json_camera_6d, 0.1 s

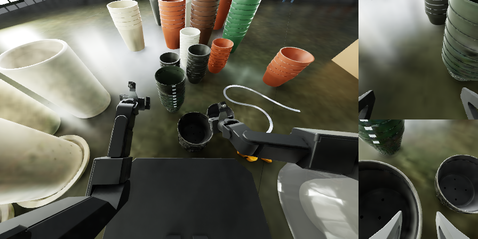R 184 3 539, -17 -25 95, 97 -21 11, 41. L -232 -121 580, -6 -48 88, 99 7 11, 99. Base. Camera 768, -1 -50 -86
{"right": {"position": [0.184, 0.003, 0.539], "rotation": [-0.170, -0.946, -0.276, 0.971, -0.208, 0.114], "gripper": 0.041}, "left": {"position": [-0.232, -0.121, 0.580], "rotation": [0.117, -0.876, -0.468, 0.991, 0.075, 0.108], "gripper": 0.099}, "base": [0.000, 0.000, 0.000]}

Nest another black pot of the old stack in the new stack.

{"right": {"position": [0.177, 0.011, 0.561], "rotation": [-0.176, -0.946, -0.274, 0.969, -0.216, 0.120], "gripper": 0.042}, "left": {"position": [-0.232, -0.120, 0.580], "rotation": [0.117, -0.877, -0.466, 0.991, 0.075, 0.107], "gripper": 0.099}, "base": [0.000, 0.000, 0.000]}
